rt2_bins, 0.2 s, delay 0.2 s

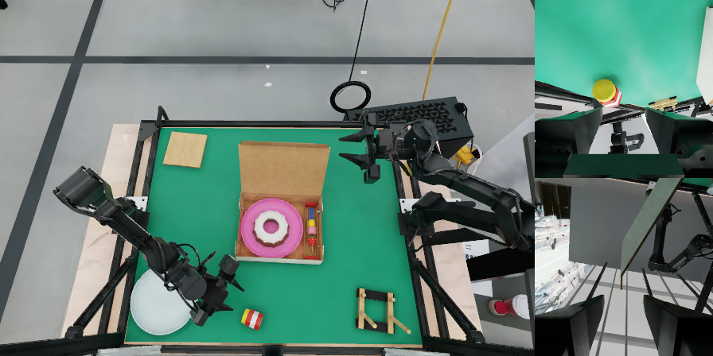R 135 -186 271, 4 100 0, -99 4 -16, 39. L -240 107 78, -30 -72 -62, 84 -51 18, 54. Camera -284 9 1012, 40 1 -91, 1 -100 -1

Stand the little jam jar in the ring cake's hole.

0 128 128 128 128 128 128 128 120 132 124 122 141 140 83
